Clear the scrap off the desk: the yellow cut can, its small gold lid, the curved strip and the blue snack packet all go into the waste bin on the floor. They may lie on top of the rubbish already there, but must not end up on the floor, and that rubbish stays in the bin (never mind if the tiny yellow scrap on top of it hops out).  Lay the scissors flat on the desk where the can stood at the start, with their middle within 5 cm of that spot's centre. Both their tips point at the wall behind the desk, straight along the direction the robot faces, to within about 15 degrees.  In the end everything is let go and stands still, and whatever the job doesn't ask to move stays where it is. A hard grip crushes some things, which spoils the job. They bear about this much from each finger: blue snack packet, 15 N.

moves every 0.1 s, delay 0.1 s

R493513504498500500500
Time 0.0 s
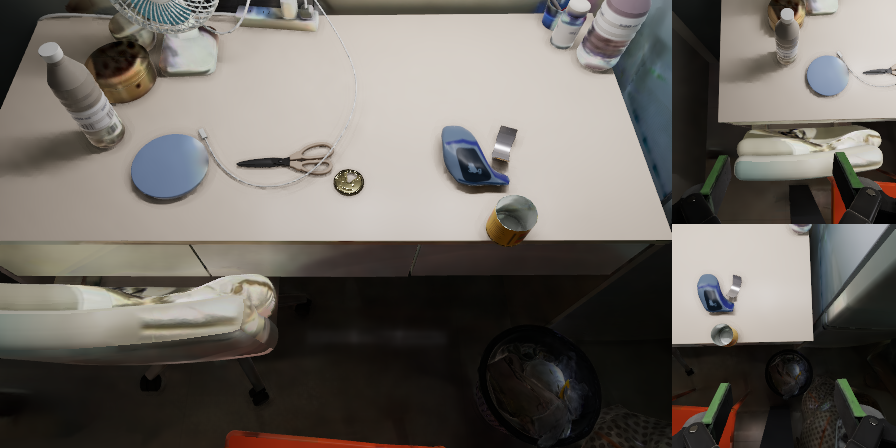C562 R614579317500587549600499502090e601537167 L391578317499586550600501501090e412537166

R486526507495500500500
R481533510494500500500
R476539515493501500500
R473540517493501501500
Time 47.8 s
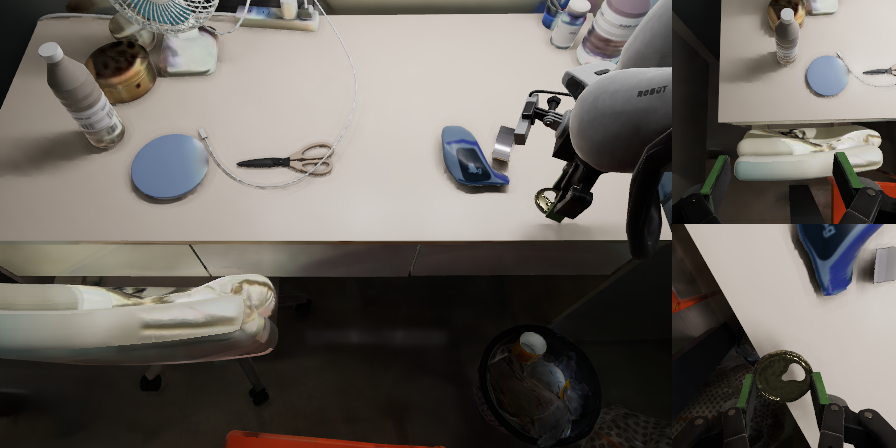C562 R589661342495600493536508593053e602517260 L391578317499586550600501501090e412537166

R535493490497491500490
R535493485497491500490
R534494480498491500490
R537494475497489500490
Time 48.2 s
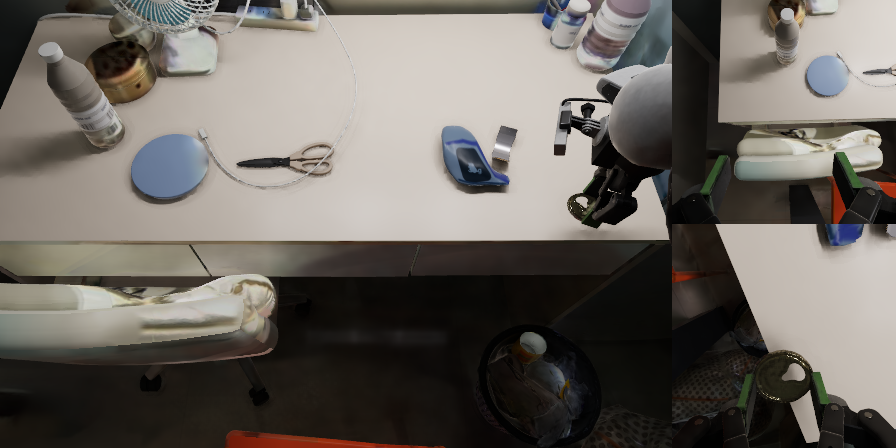C562 R600661339496600491527510596053e604516258 L391578317499586550600501501090e412537166

R530494478498492500490
R526494473498493500490
R521496467498494500490
R521497460498493500490
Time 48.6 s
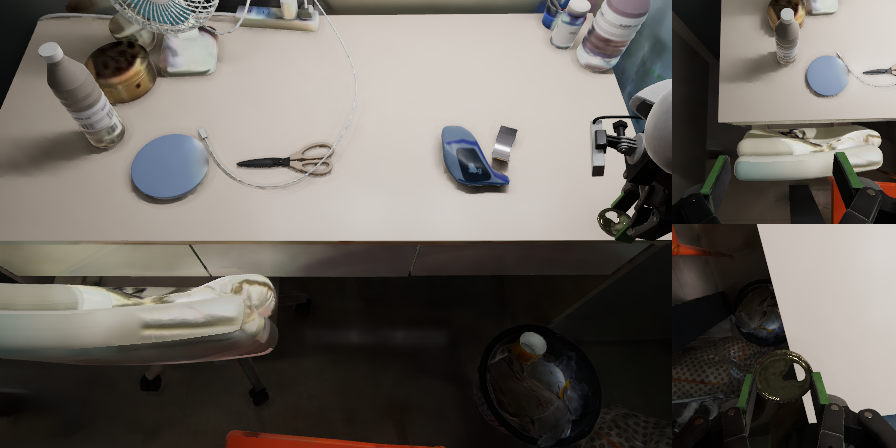C562 R610661332496599489519511598053e605514253 L391578317499586550600501501090e412537166

R517497467499495500490
R517497466500495499490
R516498465500495499490
R517500460500494499490
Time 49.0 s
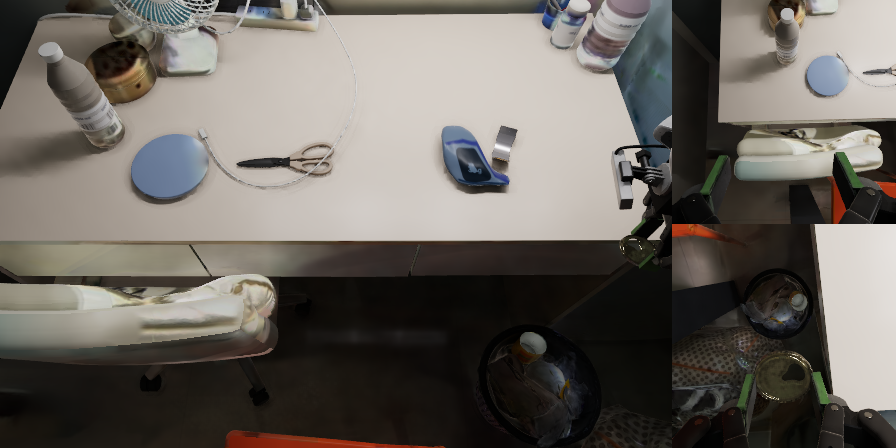C562 R615662320497599487514514598053e604512248 L391578317499586550600501501090e412537166

R515499468501495500490
R515506470501495500490
R515514472501495500490
R515521470501494500490
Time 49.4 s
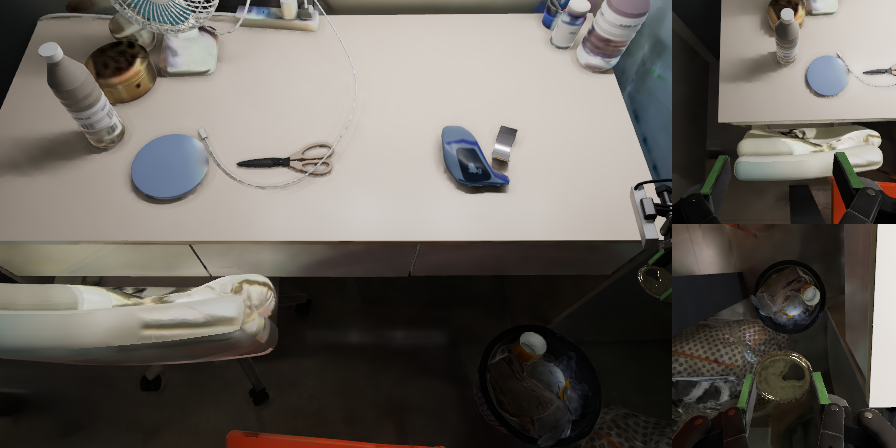C562 R619664309497599486509514599053e603511243 L391578317499586550600501501090e412537166

R512518477500495499490
R510526484500497499490
R508535492
R508546496
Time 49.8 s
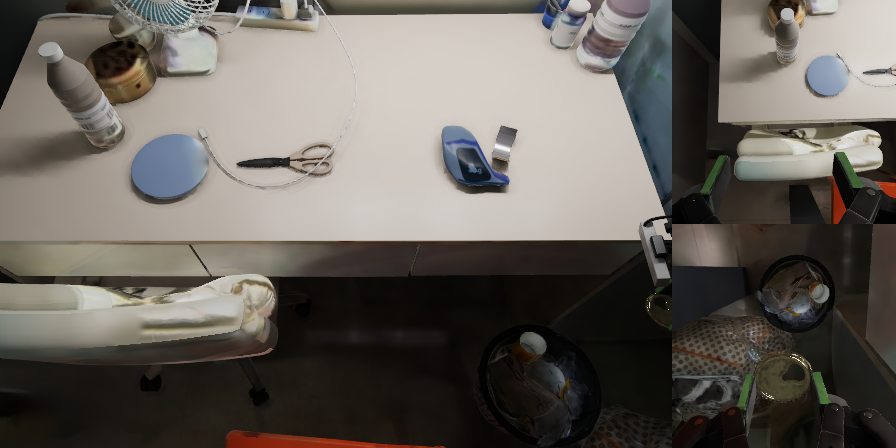C562 R622670302498599488506512599053e605512245 L391578317499586550600501501090e412537166

R506543498
R504548501
R503551504
R503555508
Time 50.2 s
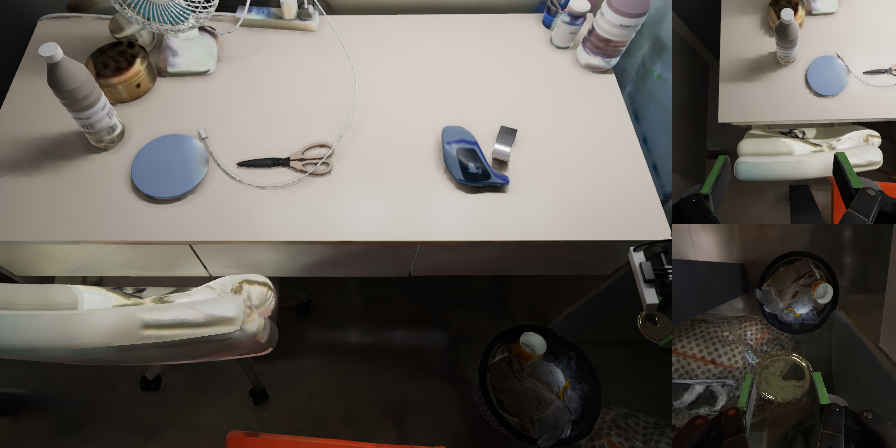C562 R623681299498599488504512599053e611516256 L391578317499586550600501501090e412537166

R502547509
R501550510
R500553510
R501557510
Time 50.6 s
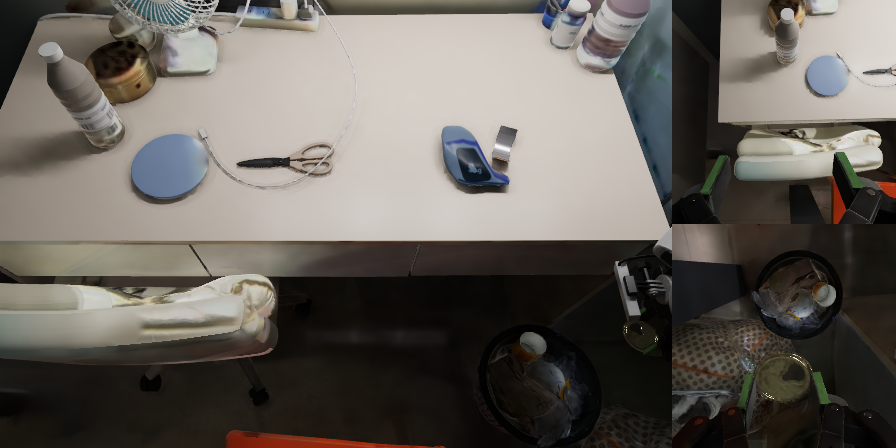C562 R623692299497599488505512599053e617524270 L391578317499586550600501501090e412537166

R501550508
R502553507
R502555506
R503558506
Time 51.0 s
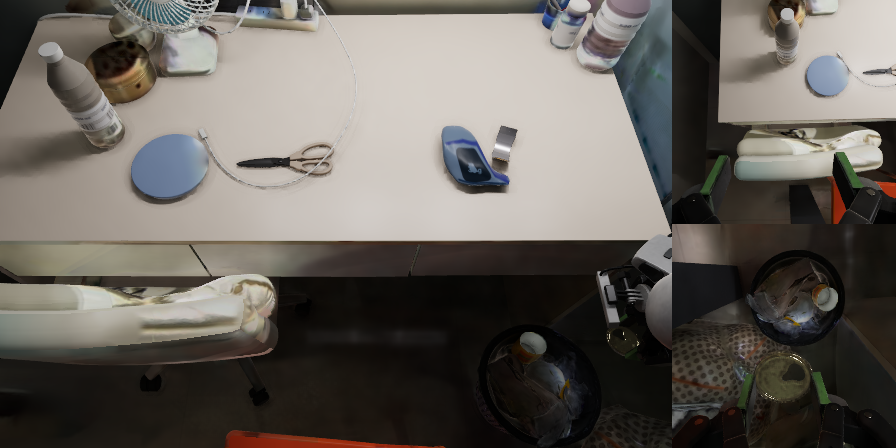C562 R623704300496599488505512599053e620534282 L391578317499586550600501501090e412537166

R503550505
R503553505
R503555504
R503559504
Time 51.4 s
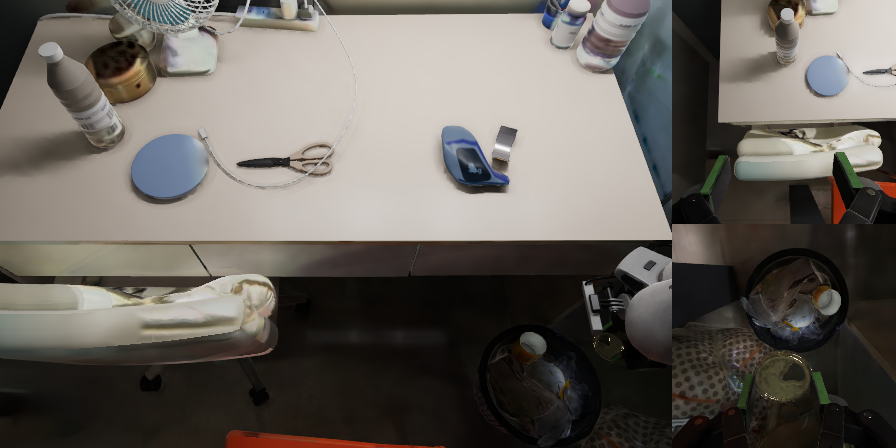C562 R623716301496599488505513599053e621546292 L391578317499586550600501501090e412537166

R503551503
R502554502
R503556502
R503559502
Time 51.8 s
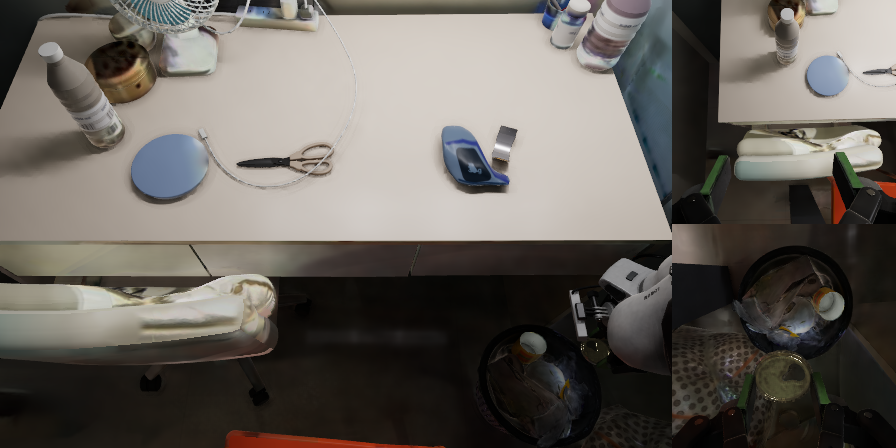C562 R623728301496599487506513599053e623558299 L391578317499586550600501501090e412537166

R503551502
R504554501499497498490
R504556500499496498490
R505560500499495498490
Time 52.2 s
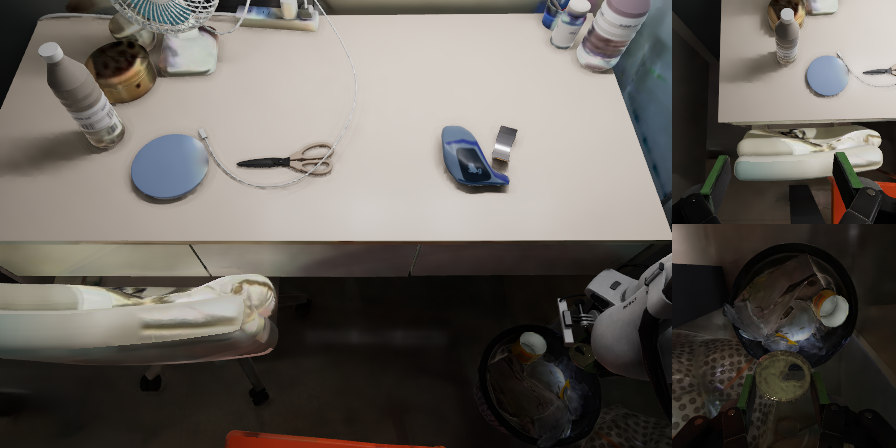C562 R623740301496599487505513599053e623571303 L391578317499586550600501501090e412537166

R505549499499495498490
R506551498499489499490
R506553497500483500490
R507548497500482500490
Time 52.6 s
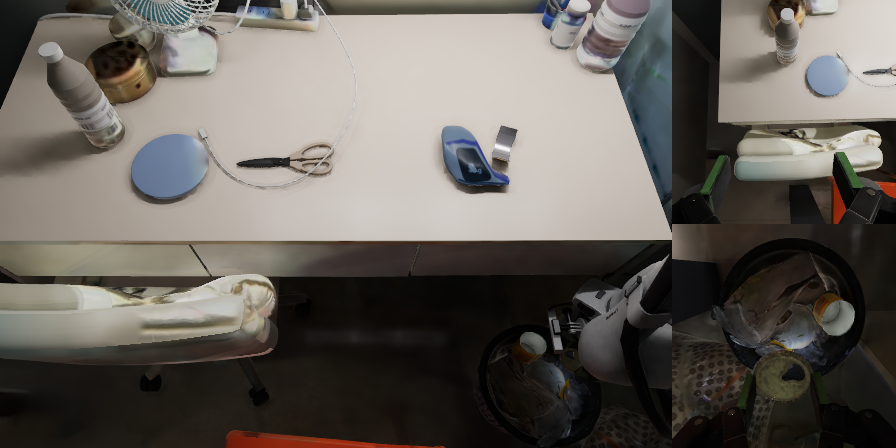C562 R623751302496599487499513599053e624583306 L391578317499586550600501501090e412537166

R508553496500479501490
R508557495500477501490
R508551495500479501490
R508554495500478501490
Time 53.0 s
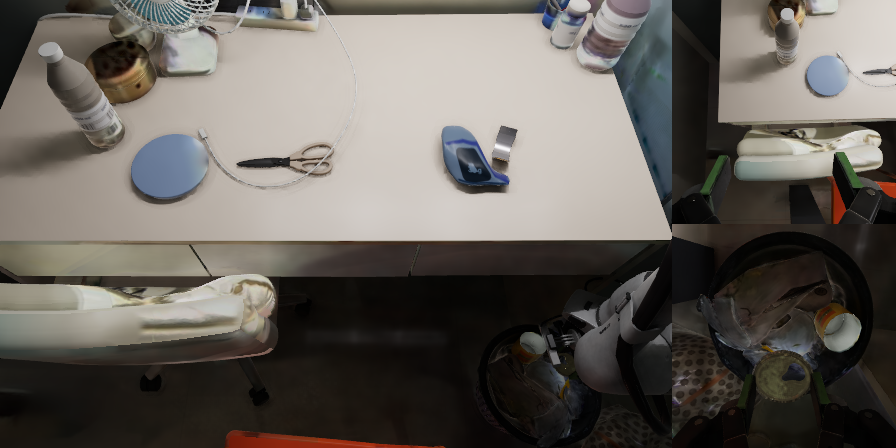C562 R624763302496599487482512598053e624594306 L391578317499586550600501501090e412537166

R508556494500477501490
R508551494500480501490
R507550493499485500490
R506547493499490500490
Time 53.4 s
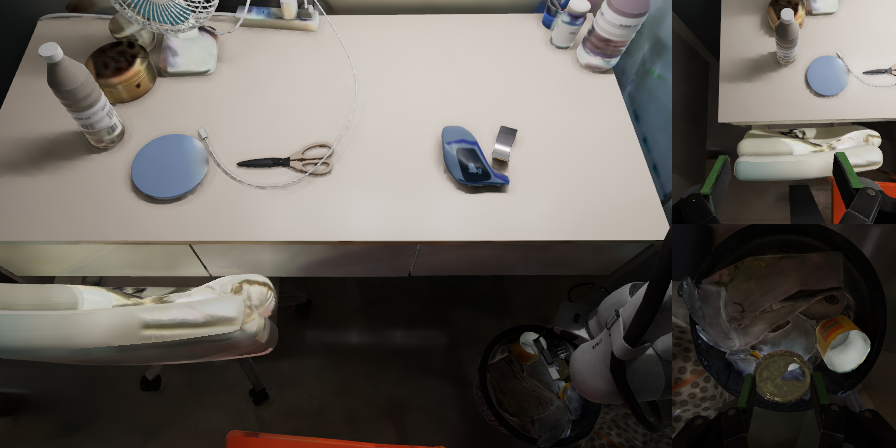C562 R625774302497599488466510593053e624605305 L391578317499586550600501501090e412537166

R506542493498493500490
R506538492498495500490
R505533492498495500490
R503528492498496500490
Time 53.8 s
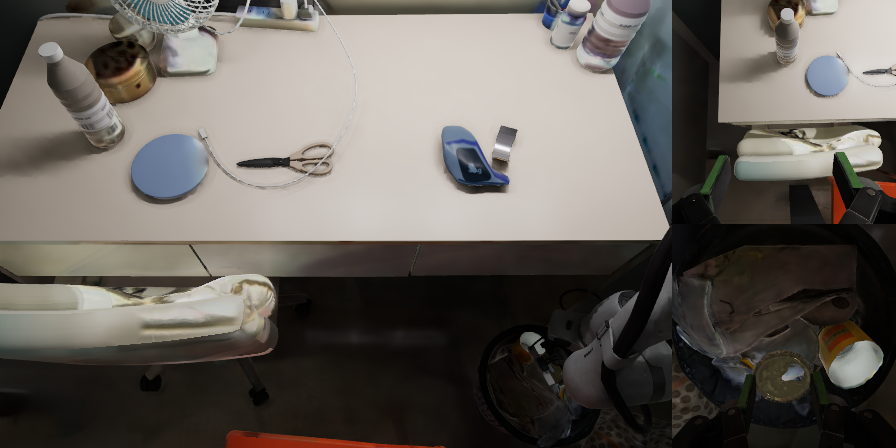C562 R626783302497599489464510593053e624614303 L391578317499586550600501501090e412537166

R501525491497496500490
R500523491497496500490
R500522491497496500490
R500519491497496500490
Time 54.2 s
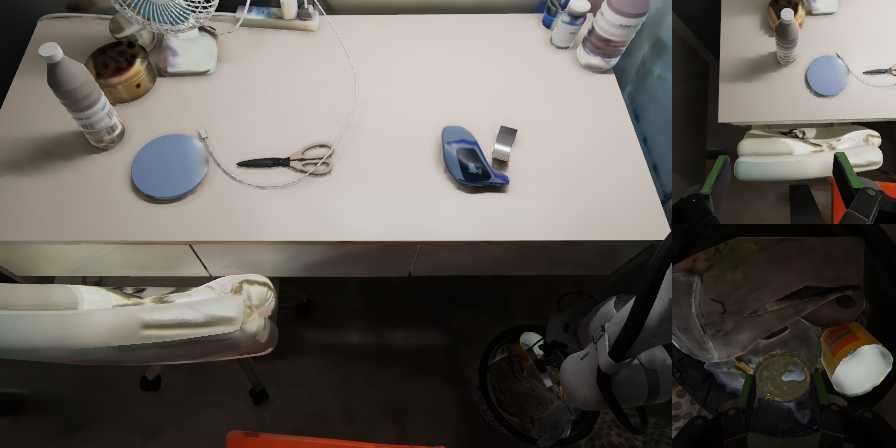C562 R626787303498599489464510593053e624618301 L391578317499586550600501501090e412537166

R500518490497496500490
R500517490497496500490
R499515490497496501515
R499514489497497501515
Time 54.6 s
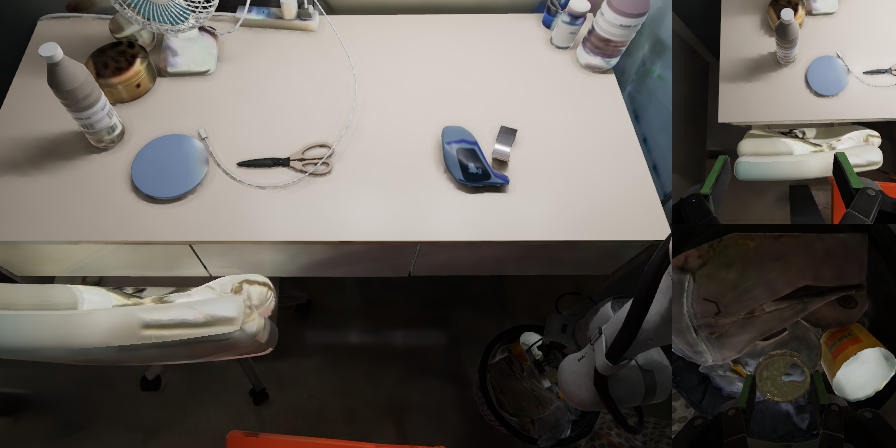C562 R626788303498599489463510593053e624619301 L391578317499586550600501501090e412537166

R499512489497497501515
R500511489497496500506
R500511489497496500500
R499511489497496500500
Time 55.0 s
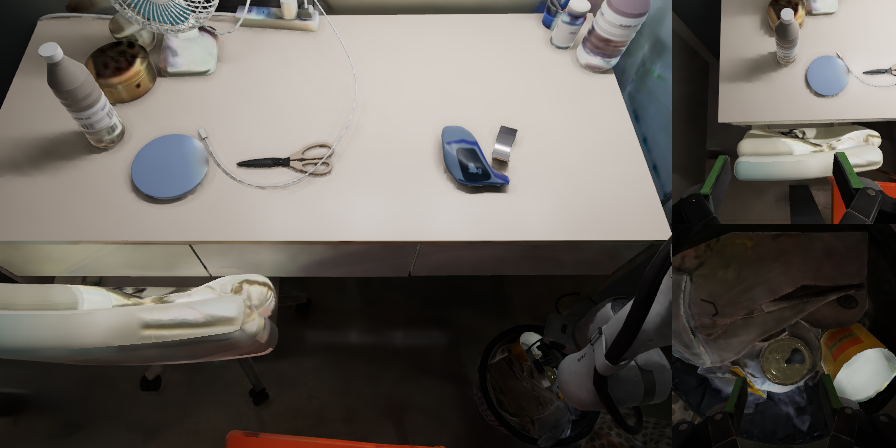C562 R626789302497599488463510592068e625620300 L391578317499586550600501501090e412537166

R500510491498497500500
R501508494
R502504497
R503501499
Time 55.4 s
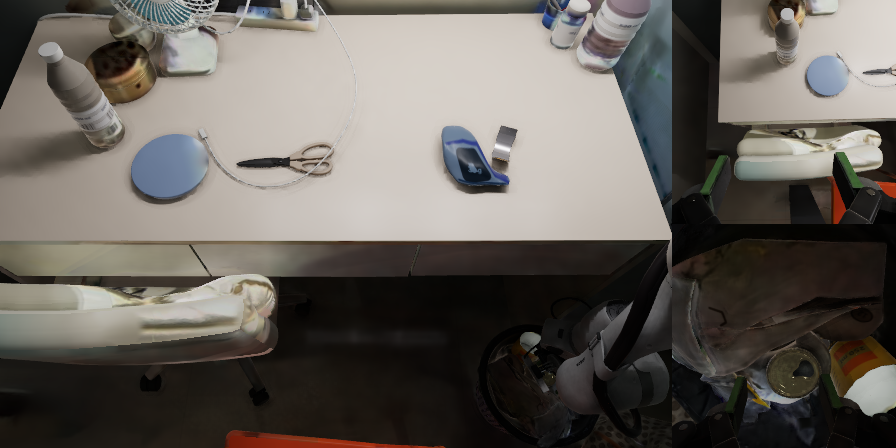C562 R625792300497599487461511591068e625622300 L391578317499586550600501501090e412537166

R503498500
R502497501
R501497500
R500497500
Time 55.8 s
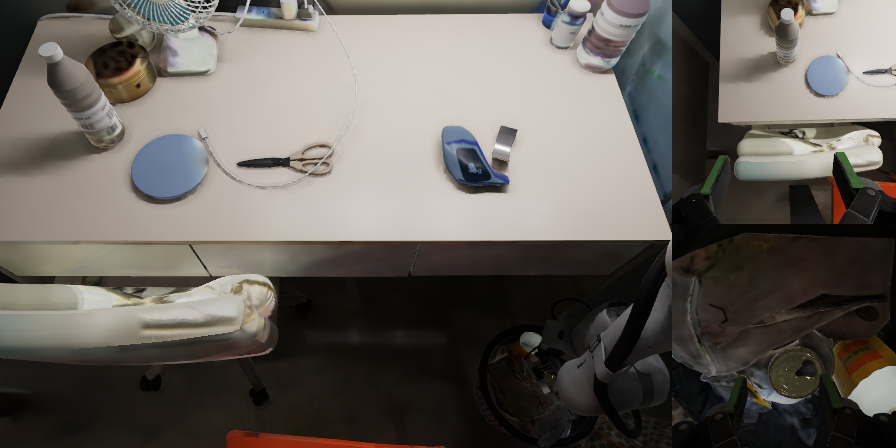C562 R626792300498599487460511591068e625623299 L391578317499586550600501501090e412537166

R499497500
R499497500
R499497500
R499497500
R500497500
R500497500
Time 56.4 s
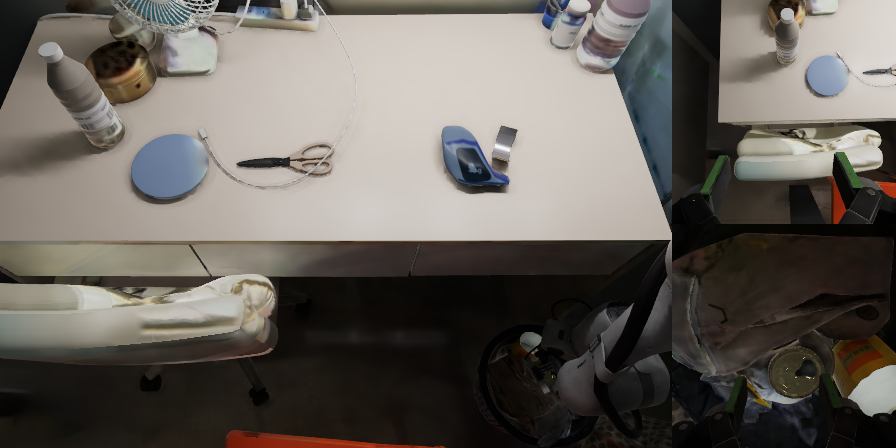C562 R626792300498599487461511591068e625623299 L391578317499586550600501501090e412537166

R500497500
R500498500
R499498499
R499498498
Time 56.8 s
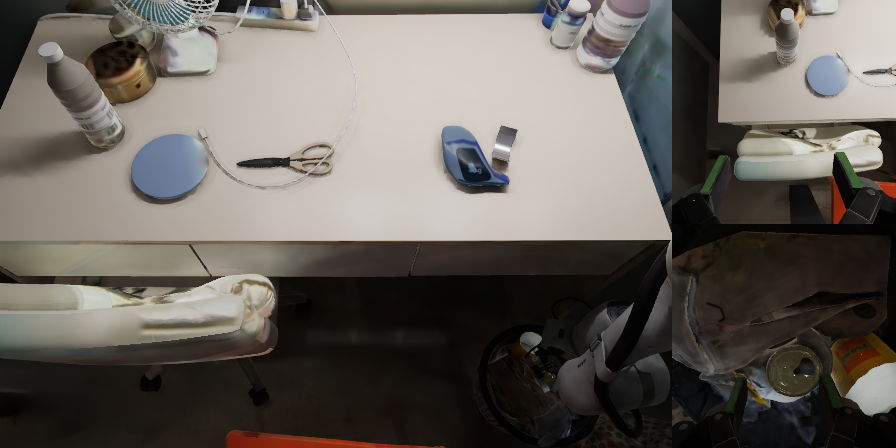C562 R626792301498599487461511591068e625623299 L391578317499586550600501501090e412537166

R499498498
hold
hold
hold
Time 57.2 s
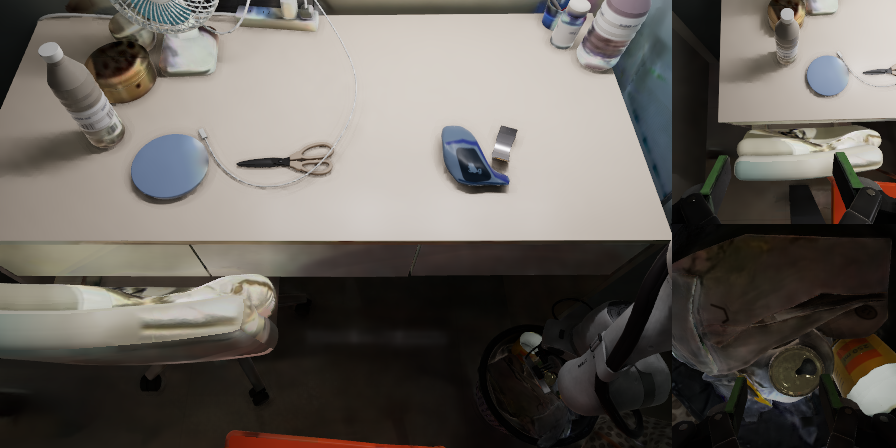C562 R626791300498599487461511591067e625622300 L391578317499586550600501501090e412537166

hold
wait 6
R501481500
R500460500
R498442501500506499484
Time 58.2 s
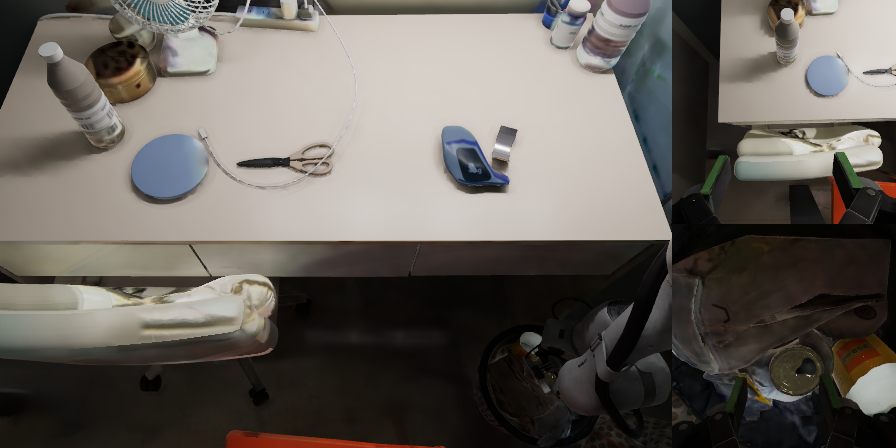C562 R626789300498599487461511591067e624618301 L391578317499586550600501501090e412537166

R497430501499513498484
R494425501499519498485
R493426500499523497500
R494428499499526497500
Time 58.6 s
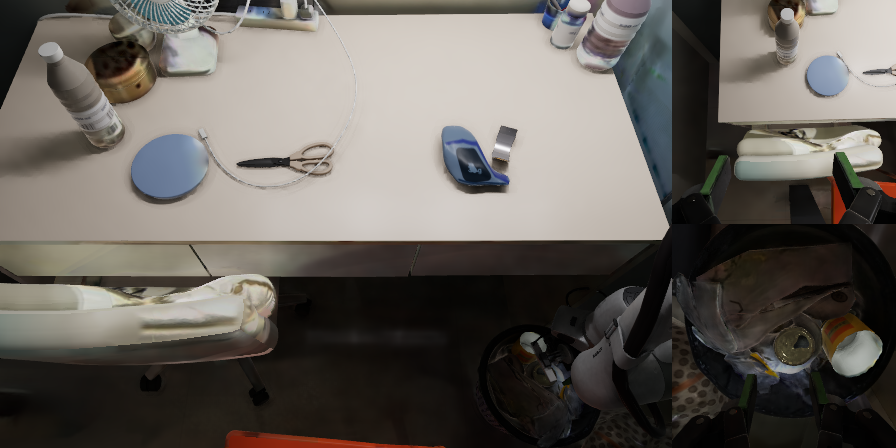C562 R625771301498599487475512596052e623603305 L391578317499586550600501501090e412537166

R494431498499527496500
R493429499499523497500
R493426500500518498500
R494421501500512499500
